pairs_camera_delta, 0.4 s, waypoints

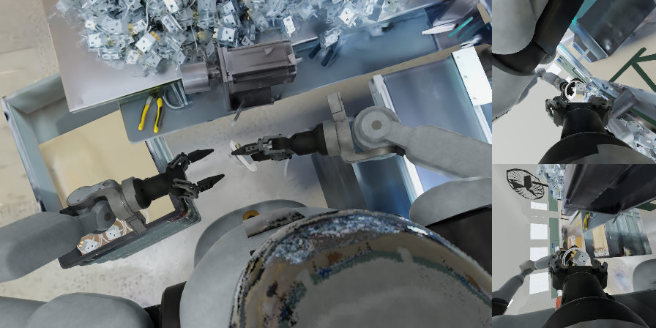R -13 -18 848, -95 18 27, 30 13 95, 86. L -60 -4 844, 93 -37 8, -28 -55 79, 101. Camera 910, 0 -17 -98

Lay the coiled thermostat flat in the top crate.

R: position x=+0 y=+0 z=+0 rotation rx=+0.0 ry=+0.0 rz=-0.1 grip=-19 | L: position x=+48 y=-11 z=+3 rotation rx=+0.1 ry=+0.3 rz=+0.3 grip=+1
